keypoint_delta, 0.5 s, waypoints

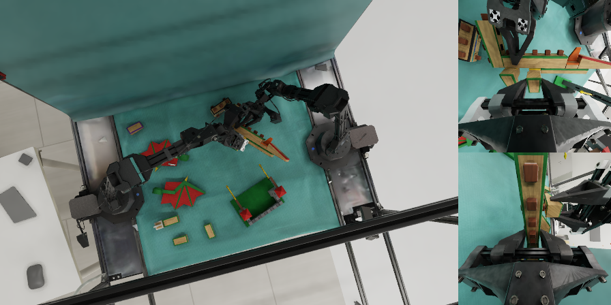R 53 1395 279, -62 37 -69, -48 -88 -4, 31. L 45 1346 220, 46 89 4, 77 -38 -52, 31. Camera 1495, 1 99 12, 100 -1 0

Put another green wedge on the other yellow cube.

R499501501486472499516526501 L503503500477510517524487485
